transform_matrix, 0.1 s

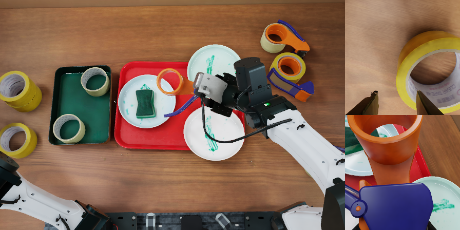R 354 -45 152, 47 57 -67, 88 -34 34, 39. L 238 577 84, 0 1 -100, 28 -96 -1, 35. Camera 27 36 890, 33 1 -94, 0 -100 -2
right matrix: 0.032 0.880 0.475 0.354 0.750 -0.335 0.570 -0.045 0.661 0.337 -0.670 0.152; gripper: 0.039
left matrix: 0.960 0.281 0.005 0.238 0.281 -0.960 0.015 0.577 0.009 -0.013 -1.000 0.084; gripper: 0.035

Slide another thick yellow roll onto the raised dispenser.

right matrix: 0.031 0.879 0.475 0.354 0.749 -0.335 0.571 -0.045 0.662 0.338 -0.669 0.152; gripper: 0.000
left matrix: 0.960 0.280 -0.006 0.233 0.280 -0.960 -0.005 0.572 -0.007 0.003 -1.000 0.067; gripper: 0.036
